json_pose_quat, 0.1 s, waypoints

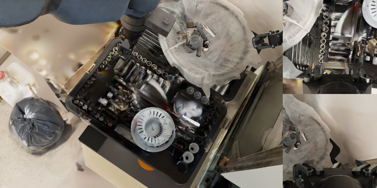R 674 -265 231, 54 -8 -84, 43 -83 36, 103. L 568 94 77, 5 -2 -100, -98 18 -5, 58. Camera 143 51 870, 36 -4 -93, 29 -95 15
{"right": {"position": [0.674, -0.265, 0.231], "rotation": [0.120, 0.921, 0.266, 0.259], "gripper": 0.103}, "left": {"position": [0.568, 0.094, 0.077], "rotation": [0.013, -0.642, 0.767, -0.021], "gripper": 0.058}}

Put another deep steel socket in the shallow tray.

{"right": {"position": [0.674, -0.266, 0.231], "rotation": [0.121, 0.921, 0.267, 0.258]}, "left": {"position": [0.562, 0.095, 0.067], "rotation": [0.005, -0.652, 0.758, -0.029], "gripper": 0.046}}
